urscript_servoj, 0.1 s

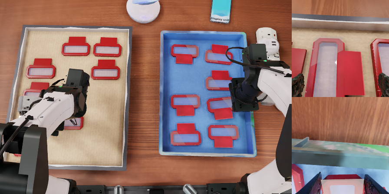R joints -2 102 57 -46 -1 85, 283 -260 26, -1 3 -100, -100 -4 1, 45. L joints -8 95 42 -41 -50 -97, 241 350 65, 5 76 -64, 100 -4 3, 77. Camera 35 22 888, 30 0 -95, -1 -100 -1
servoj([-0.0355, 1.7734, 0.9865, -0.7948, -0.0244, 1.4818]) # right
rq_move(128) # right
servoj([-0.1361, 1.6514, 0.7344, -0.7189, -0.8757, -1.6977]) # left
rq_move(40) # left

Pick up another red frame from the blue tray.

servoj([-0.0252, 1.6808, 1.1386, -0.9574, -0.0362, 1.4396]) # right
rq_move(170) # right
servoj([-0.1369, 1.5581, 0.8099, -0.8445, -0.8739, -1.6893]) # left
rq_move(43) # left
